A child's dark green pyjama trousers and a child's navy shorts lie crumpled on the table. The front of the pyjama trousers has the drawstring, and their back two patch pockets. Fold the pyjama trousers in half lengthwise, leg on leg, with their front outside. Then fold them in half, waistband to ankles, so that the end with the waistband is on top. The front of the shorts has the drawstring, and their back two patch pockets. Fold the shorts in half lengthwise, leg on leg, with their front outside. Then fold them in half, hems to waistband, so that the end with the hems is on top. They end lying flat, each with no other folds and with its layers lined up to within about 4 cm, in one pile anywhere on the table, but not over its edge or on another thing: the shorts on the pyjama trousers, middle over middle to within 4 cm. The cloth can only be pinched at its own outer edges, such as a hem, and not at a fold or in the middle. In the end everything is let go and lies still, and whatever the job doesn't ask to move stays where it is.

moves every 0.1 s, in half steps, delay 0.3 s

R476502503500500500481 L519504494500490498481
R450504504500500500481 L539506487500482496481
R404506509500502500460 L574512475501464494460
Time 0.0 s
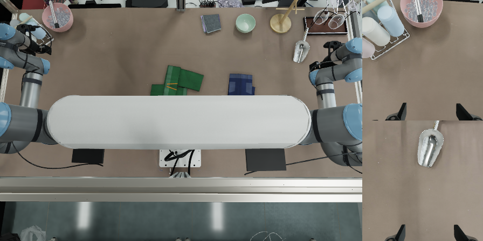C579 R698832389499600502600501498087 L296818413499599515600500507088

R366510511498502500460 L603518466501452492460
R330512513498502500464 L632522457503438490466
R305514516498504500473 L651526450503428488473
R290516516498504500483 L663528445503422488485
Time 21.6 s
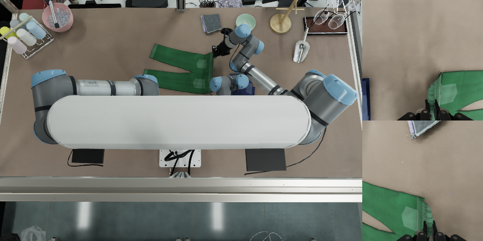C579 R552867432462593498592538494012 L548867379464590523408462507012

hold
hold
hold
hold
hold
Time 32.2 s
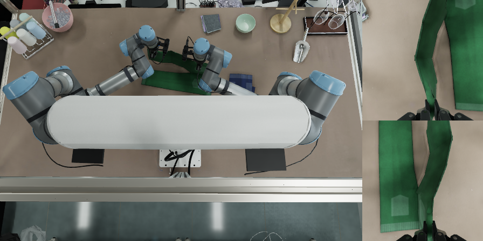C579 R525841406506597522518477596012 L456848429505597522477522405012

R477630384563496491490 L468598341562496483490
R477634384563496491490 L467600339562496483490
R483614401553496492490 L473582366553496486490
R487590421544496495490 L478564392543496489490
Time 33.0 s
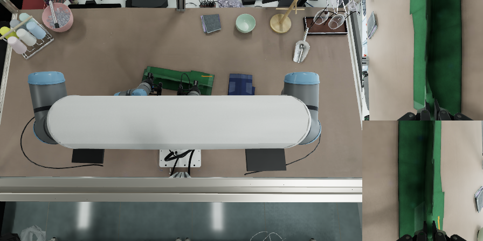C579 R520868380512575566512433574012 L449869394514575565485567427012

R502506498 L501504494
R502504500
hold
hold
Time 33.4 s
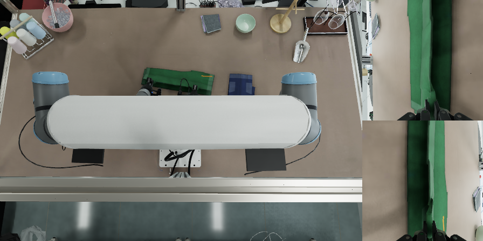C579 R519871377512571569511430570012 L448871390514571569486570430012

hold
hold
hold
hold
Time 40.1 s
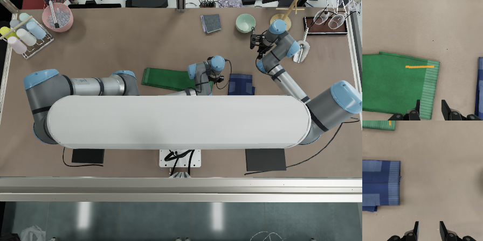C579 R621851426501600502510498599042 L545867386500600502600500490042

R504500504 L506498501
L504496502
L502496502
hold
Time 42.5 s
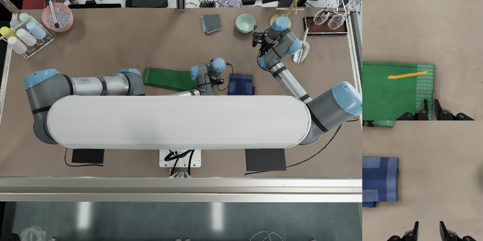C579 R624851428500600500510500599042 L548880388500600500598500481015

L500500500500500500488
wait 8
L498480500
L496460500500502500490
L492424501
L487394506
L471356507
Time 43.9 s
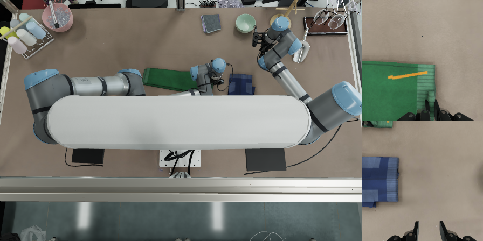C579 R624851428500600500510500599042 L548880387500600500598500481012

L455326509
L429310514
L409302516
L383310519
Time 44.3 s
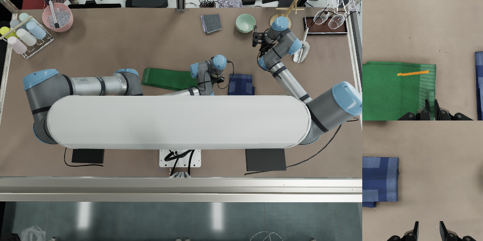C579 R624851428500600500510500599042 L546868388500600500598500480012

L364318524
L344334526497500490490
L330348528496500478490
L314368531492500469490
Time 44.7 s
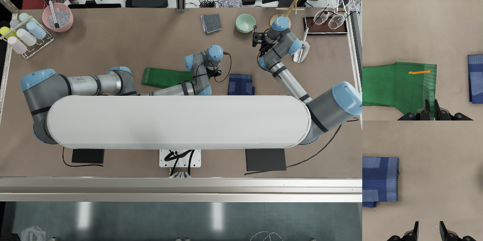C579 R624851428500600500510500599042 L537846390500600500598500480012

L304384533491500461490
L293408534491500457490
L285426535493500453490
L278454534493502453490
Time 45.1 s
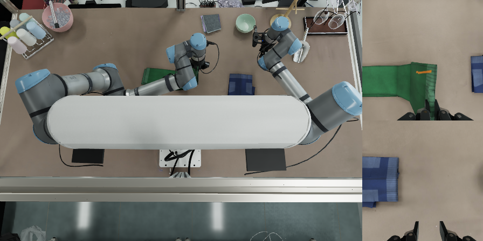C579 R624851428500600500510500599042 L517827393507600498598493481012

L276476534493502453490
L276504534493502453490
L278526534493500455490
L284554531491500455490
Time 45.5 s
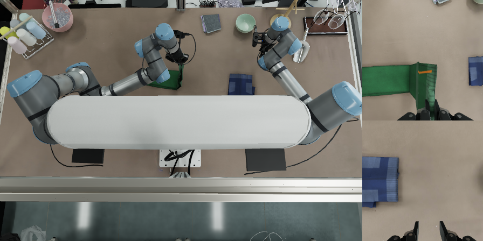C579 R624851428500600500510500599042 L492819398525597494595474481012

L288576530491500455490
L302608527491500455490
L316630525491500457490
L337656521491500457490
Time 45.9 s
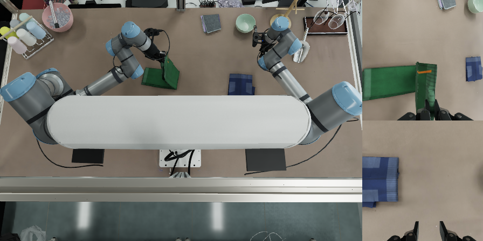C579 R624851428500600500510500599042 L466822402543590491588456482012

L357676516491500457490
L385686511494500464490
L404692507495500474490
L432676502496502484490
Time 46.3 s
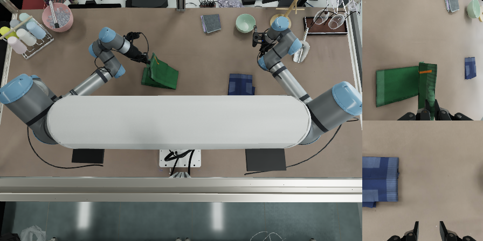C579 R624851428500600500510500599042 L445836406559580488578440485012

L454656499499500490490
L471610497
L486570498
L494538499
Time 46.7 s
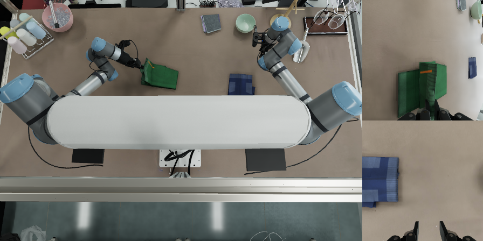C579 R624851428500600500510500599042 L433859408568572486571431486012

L498518498
L502506500
hold
L502494500
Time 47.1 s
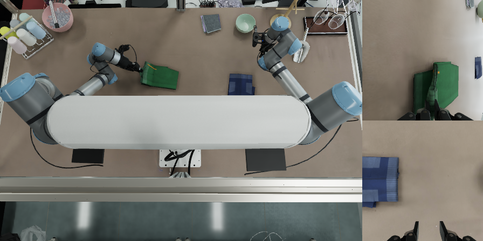C579 R624851428500600500510500599042 L430869408569571486569429486012

L502492500
L502492500
L500494500
L498496500
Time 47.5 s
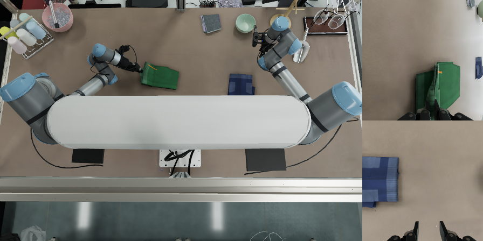C579 R624851428500600500510500599042 L430871408570571486569429486012

hold
hold
hold
hold
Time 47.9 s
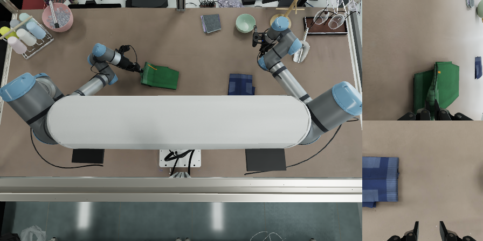C579 R624851428500600500510500599042 L431870407569571486569429486012

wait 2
L500502500500500500522
L500502500500500500522
L502502500500500500522
L502500500500502500522
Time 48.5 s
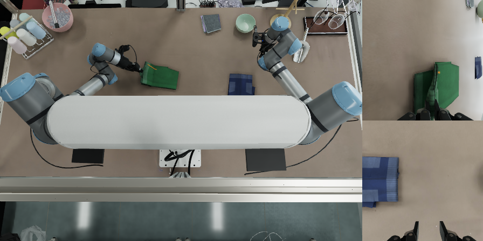C579 R624851428500600500510500599042 L431870408569571486569429486012

L502500500500502500515
hold
hold
hold
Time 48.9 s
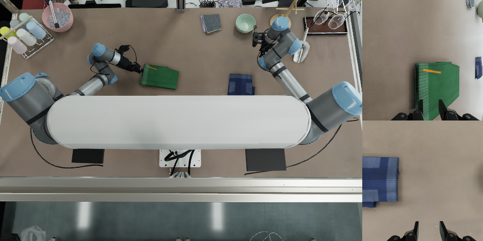C579 R624851428500600500510500599042 L430870408569571486569429486033

hold
hold
hold
hold
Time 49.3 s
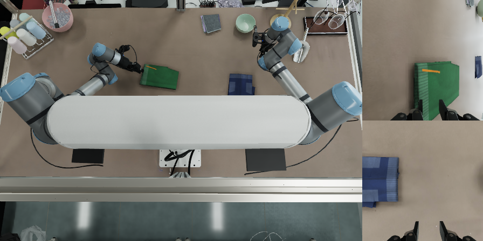C579 R624851428500600500510500599042 L431870407569571486569429486034

hold
L488480503
L476460505
R495500494 L491422507514502500507
R493500489 L511394509530506499507
R488500479 L557374508554510498508
R484500470 L597364507572514498508
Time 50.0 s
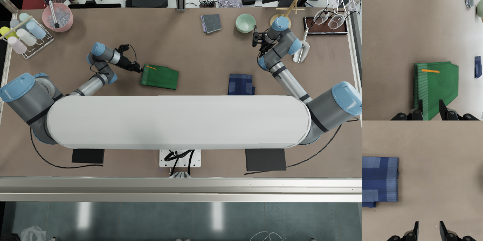C579 R624851428500600500510500599042 L430868408569571486569429486034

R482502464 L629362503586518498500
R479502460 L651362499595520501500
R479504458 L661362498599522505500
R479506456 L667362497602522508500
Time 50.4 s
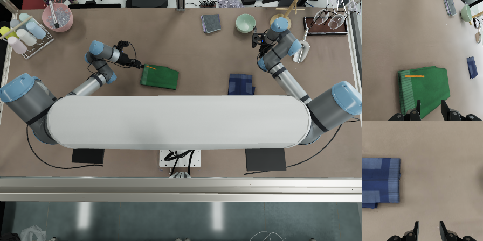C579 R622851426500600500510500599042 L435854410570572497568433470041

R479508456 L669364497602520512500
R477510456 L671366496604520514500
R477514456 L673368498605518518500
R477516456 L677370498607518520500
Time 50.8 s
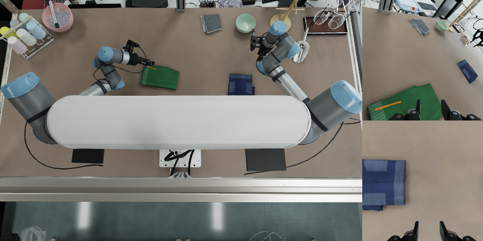C579 R620851421500600500510500599042 L454838410569569520565452441041

R477520454 L679374498607514524500
R475524455 L681376497608512528500
R475528455 L685380497608510532500
R475530455 L685384495609508534500
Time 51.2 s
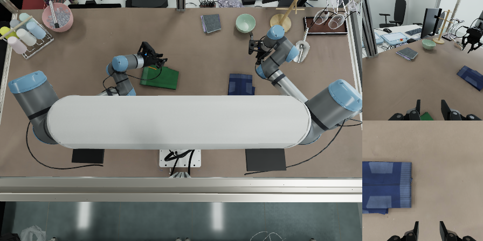C579 R617853416500600500510500599042 L475823410568560543561487422041

R475534455 L687388495607504538500
R474538453 L687394495607500540500
R477538454 L679402496601496539500
R477538456 L670408495595494539500
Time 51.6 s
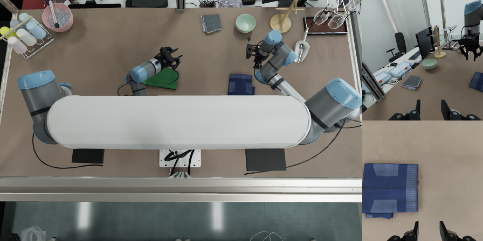C579 R614856411500600500510500599042 L497808411564543564556531423041

R482534464 L644424494580492533500
R484528470 L622436494568492528500
R490520479 L584458494547494521500
R492512485 L552474494530496513500
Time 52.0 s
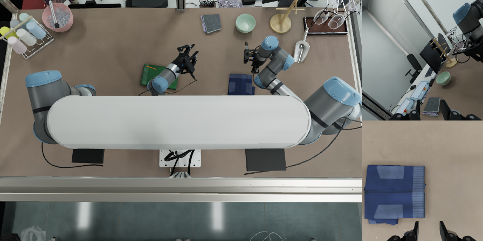C579 R612861406500600500510500599042 L519796411559522578548569445041

R495506491 L530486495515496506500
R497502494 L514494496506498503500
R498502496 L508498497
L504500498
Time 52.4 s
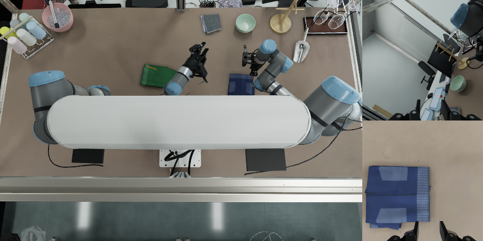C579 R610863403500600500510500599042 L530790411555509583541584464041

L504500498
hold
hold
hold
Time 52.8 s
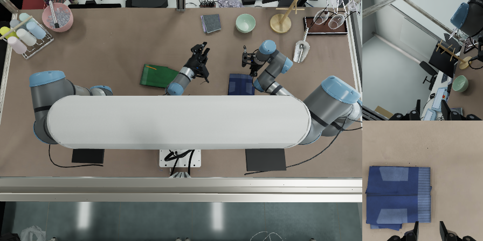C579 R610864402500600500510500599042 L531790411554508584541585466041

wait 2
R500526500
R500552500502500502500
R502572500
R502582500
R502574498
R502562498
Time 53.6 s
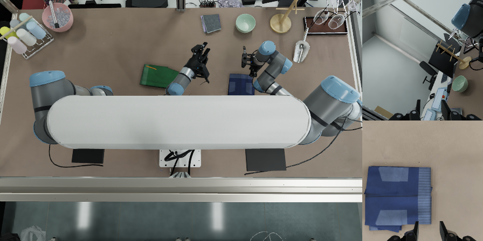C579 R610866402500600500510500599042 L532790410554508584541585465041

R500542500
R500526500
R500516500500500500460
R500508500500500500460
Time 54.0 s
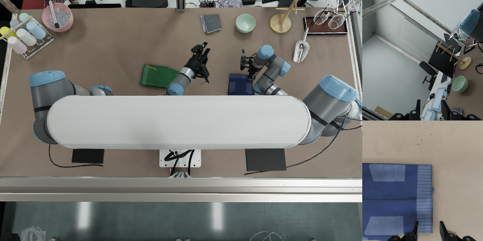C579 R610875402499600501510499599042 L532790410554508584541585465041

R500504500500500500460
R500502502
R500502502500500500468
R500500502500500500483
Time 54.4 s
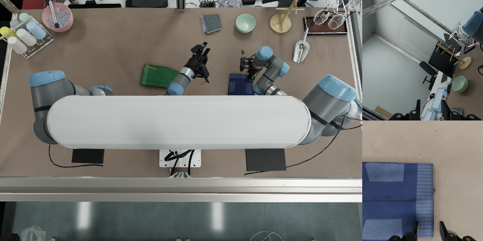C579 R610877402499600501510499599037 L532790410554508584541585465041

R500500500500500500488
R502498500500500500488
R502498500500500500488
hold
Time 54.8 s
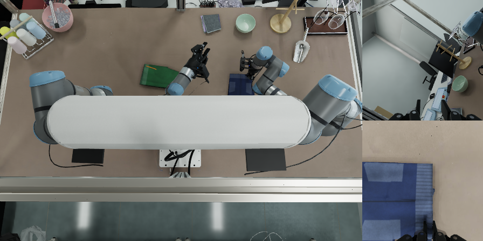C579 R610877402499600501510499599012 L532790410554508584541585466041

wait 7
R498474500497500494490
R498446498497502490490
R498426498496502482490
R498412500497500474490
R496388500496500462490
R494366503495500452490
R485332506493500440490
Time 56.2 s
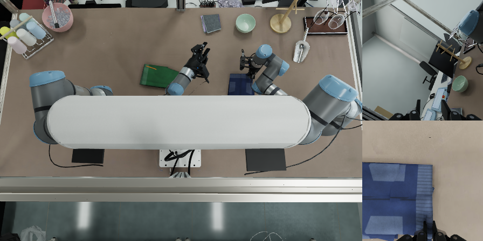C579 R610872402503600500511500599012 L532790410554508584541585466041

R477306509492500432490
R459280513493500438490
R446264516494500446490
R426254521496500462490
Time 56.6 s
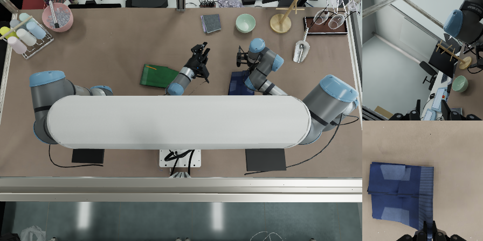C579 R609857403522598498511500599012 L532790410554508584541585466041

R413248528497500476490
R399250532499500488490
R389252537
R387264537
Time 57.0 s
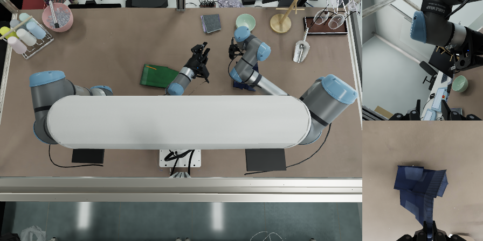C579 R603831405543590495511500599012 L532790410554508584541585466041

R387274537
R397294534
R405310531
R422336525
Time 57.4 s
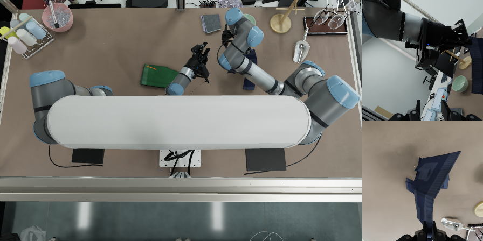C579 R590801410547588495511500599012 L532790410554508584541585466041

R436358521
R455390515
R469418510
R483446506
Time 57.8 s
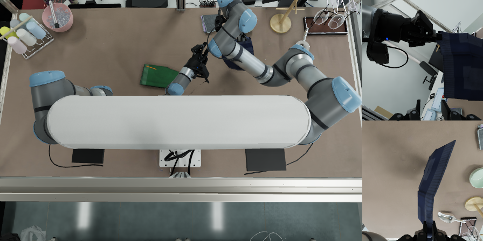C579 R579778413547588495511500599012 L532790410554508584541585466041

R490468503
R494482503
R496492502
R498496502
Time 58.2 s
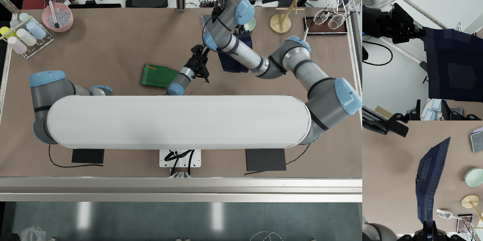C579 R574767415547588495511500599012 L532790410554508584541585466041

hold
hold
hold
hold
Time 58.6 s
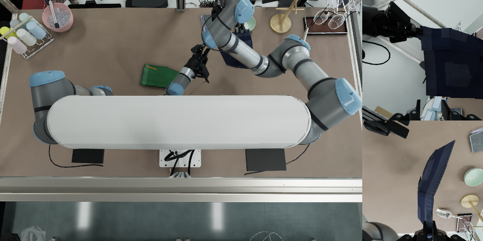C579 R574766415547588495511500599012 L532790410554508584541585466041

hold
hold
hold
hold
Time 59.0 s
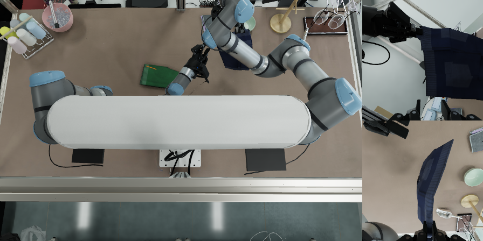C579 R574766415547588495511500599012 L532790410554508584541585466041

hold
hold
hold
hold
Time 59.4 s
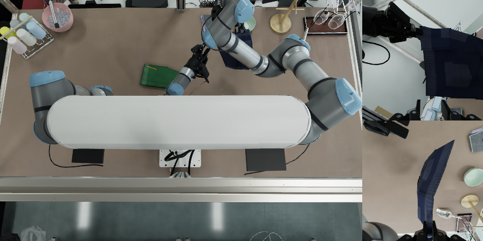C579 R574766415547588495511500599012 L532790410554508584541585466041

hold
hold
hold
hold
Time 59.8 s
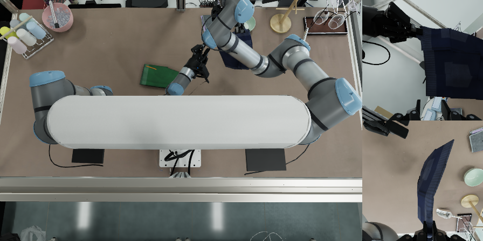C579 R574766415547588495511500599012 L532790410554508584541585466041

hold
hold
hold
hold
hold
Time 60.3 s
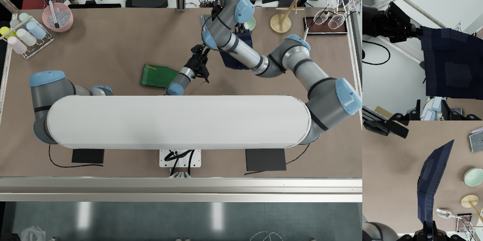C579 R574766415547588495511500599012 L532790410554508584541585466041

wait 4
L512500517494504503500
L526502533486508504500
L545502561477514507500
L562502583467520510500
L569502595463520512500
L572506598461522513500
L560506584469516510500
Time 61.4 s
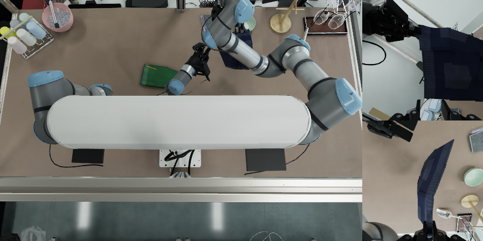C579 R574766415547588495511500599012 L535790414557513581538583460041

L548508569477512509500
L536508552485506506500
L529508541492504503500
L524508533
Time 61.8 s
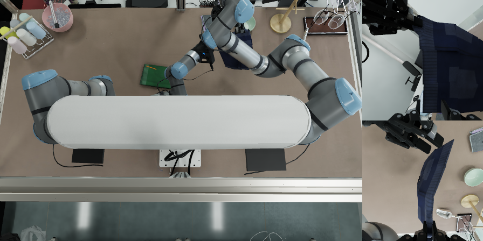C579 R574766415547588495511500599012 L543791424563527573530578445041

L519508528
L514504520
L508502513
L505500509500500500460
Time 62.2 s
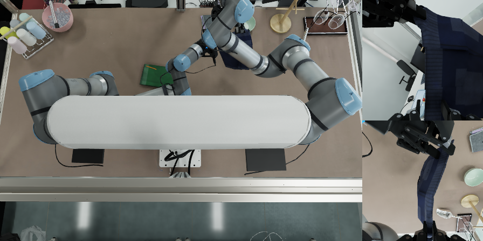C579 R574766415547588495511500599012 L547792429564532570528576441041

L501500506500500500460
L500500504500500500460
hold
L498498502500500500470
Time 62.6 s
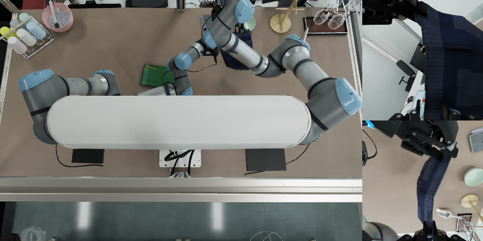C579 R574766415547588495511500599012 L549793431564532570527576441041

L498498502500500500484
L500498502500500500488
L500500500500500500488
L500500500500500500488
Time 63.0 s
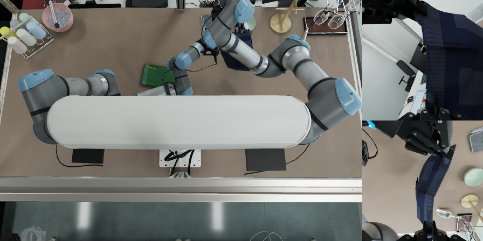C579 R574766415547588495511500599012 L549793431564532570527576441012

hold
hold
hold
hold
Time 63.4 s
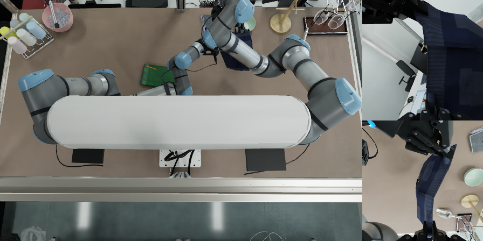C579 R574766415547588495511500599012 L549792432564532570527576441012

hold
hold
hold
hold
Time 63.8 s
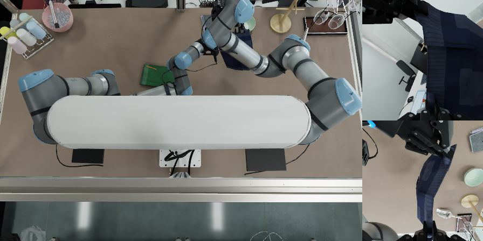C579 R574766415547588495511500599012 L549792432564532570527576441012

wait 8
R506502497505500507490 L500494500505498507490
R511504493508500515490 L500488500510498515490
R524516483518500534490 L500474496522498532490
R537528474528500549490 L501460492534496546490
R543548457538500570490 L496446478548496565490
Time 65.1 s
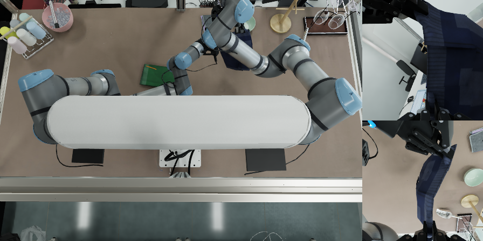C579 R574766415546589495511500599012 L548793432564532570527576441012

R544564443548498585490 L492438467557496580490
R530576430553496595490 L486430447567496591490
R517560434543496578490 L487442453553496572490
R504558431541496576490 L483440440557496578490
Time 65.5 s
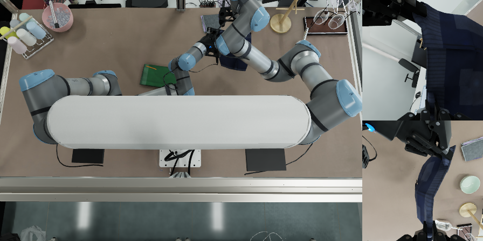C579 R577770413529596505512492599012 L548789431557533575513587452012

R499542436531496563490 L487454453541498556490
R485548443532496565490 L481448444546498563490
R482540450526496553490 L485460457532498547490
R470546453529494559490 L480450448539498556490
